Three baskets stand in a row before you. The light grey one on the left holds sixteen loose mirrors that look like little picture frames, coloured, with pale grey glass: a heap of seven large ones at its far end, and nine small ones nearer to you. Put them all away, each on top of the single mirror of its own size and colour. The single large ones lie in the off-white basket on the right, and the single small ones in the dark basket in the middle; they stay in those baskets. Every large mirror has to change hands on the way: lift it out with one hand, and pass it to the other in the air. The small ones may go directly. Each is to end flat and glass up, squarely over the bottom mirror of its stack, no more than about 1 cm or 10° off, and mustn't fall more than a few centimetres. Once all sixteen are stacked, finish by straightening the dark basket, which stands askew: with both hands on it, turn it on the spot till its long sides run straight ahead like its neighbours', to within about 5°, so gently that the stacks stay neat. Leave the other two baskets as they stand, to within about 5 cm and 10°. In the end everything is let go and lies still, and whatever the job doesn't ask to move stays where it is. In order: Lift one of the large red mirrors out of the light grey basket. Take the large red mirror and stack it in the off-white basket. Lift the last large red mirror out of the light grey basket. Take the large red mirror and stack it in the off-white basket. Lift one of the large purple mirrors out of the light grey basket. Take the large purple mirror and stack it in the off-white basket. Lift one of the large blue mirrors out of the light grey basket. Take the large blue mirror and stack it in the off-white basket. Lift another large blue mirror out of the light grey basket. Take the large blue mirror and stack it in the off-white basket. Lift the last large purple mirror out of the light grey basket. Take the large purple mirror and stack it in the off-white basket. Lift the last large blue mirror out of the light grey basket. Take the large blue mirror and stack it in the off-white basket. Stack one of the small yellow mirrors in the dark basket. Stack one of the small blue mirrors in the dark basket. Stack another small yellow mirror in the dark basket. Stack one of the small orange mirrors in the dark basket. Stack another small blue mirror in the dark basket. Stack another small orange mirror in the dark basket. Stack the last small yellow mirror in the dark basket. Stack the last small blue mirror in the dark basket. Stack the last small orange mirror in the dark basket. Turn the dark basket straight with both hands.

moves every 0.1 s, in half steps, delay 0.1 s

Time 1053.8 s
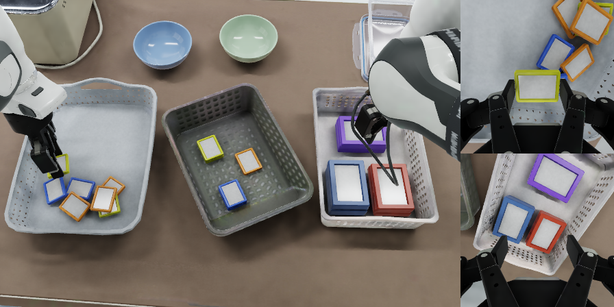C562 R570677355501600500592499540077e596578243 L415700355510596475529473408057e399580265

L578412526509494509490
L588450524507496510490
L590478524505496510490
L558496520501496508490
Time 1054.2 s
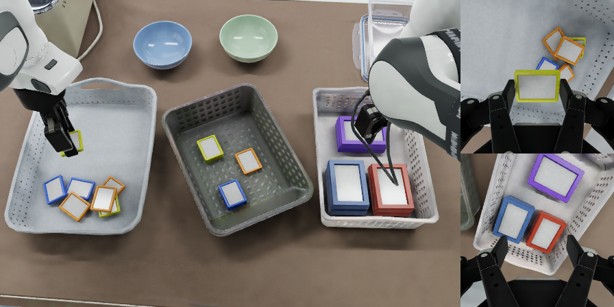C562 R570677355501600500592499540077e596578243 L429688357508598482531480407057e399579259

L558502526500496506490
L564506531502494506490
L581508538504494506490
L567512537504494504490
